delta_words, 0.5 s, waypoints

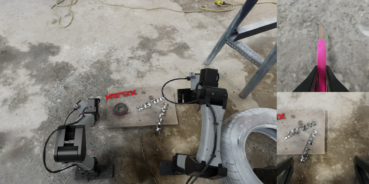R 248 657 393, -4 86 51, 100 1 6, 98. L -336 941 422, -54 74 39, 61 3 79, 13. Camera 949, 1 85 53, 100 -1 0

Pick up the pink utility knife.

R right 0 L left 3 up 13 away 8 tipaway 3 tipleft 1 close 7
